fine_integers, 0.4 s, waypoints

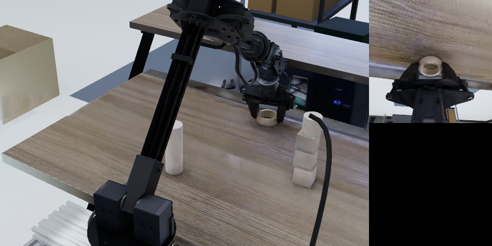R 478 47 24, 36 9 -93, -23 97 0, 40. Camera -404 -333 554, 72 47 -51, 54 -84 0
47837,4748,2359,-3142,27462,625,4007

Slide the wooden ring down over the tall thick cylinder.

45073,4707,5102,-3257,27536,550,2754
